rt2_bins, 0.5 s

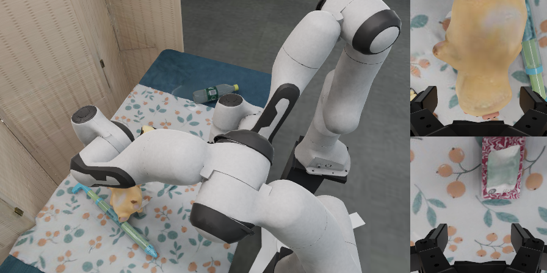R 355 -9 102, 7 20 -98, -86 52 4, 66. L 675 134 149, -1 -3 -100, 64 77 -3, 85. Camera 220 535 1068, 18 -57 -80, -95 -30 0

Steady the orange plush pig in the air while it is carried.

0 180 142 141 170 107 130 58 128 128 90 128 129 127 0
